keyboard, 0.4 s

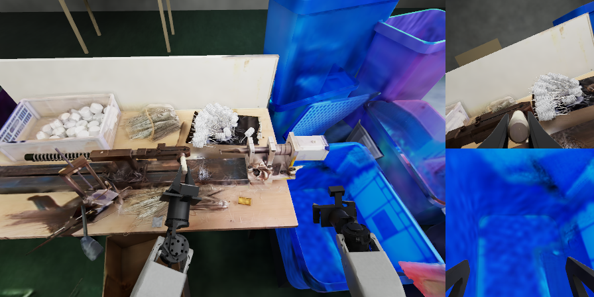R 383 745 352, 10 62 77, 99 -16 1, 89. L -110 530 359, 3 -18 98, 92 38 4, 18. Base. Camera 730, 0 77 64, 100 0 0

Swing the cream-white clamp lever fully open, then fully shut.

L> a15 r4 s1 i1 l17 x5
